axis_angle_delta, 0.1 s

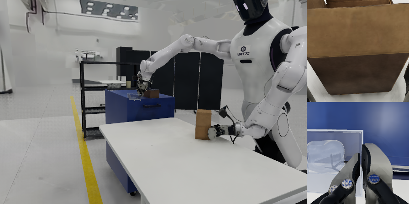R 516 -590 179, 8 -45 -89, -99 3 -11, 2. L 379 -5 45, 71 -70 -11, -70 -71 0, 114. Camera 1152 790 377, -48 -86 -16, -88 48 1

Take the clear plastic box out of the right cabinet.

right position: -0.1 0.2 -0.1; rotation: 0.98 0.20 -0.06 0.4; gripper: 0.0
left position: 0.5 -0.6 0.1; rotation: -0.76 -0.65 -0.05 0.2; gripper: 11.1
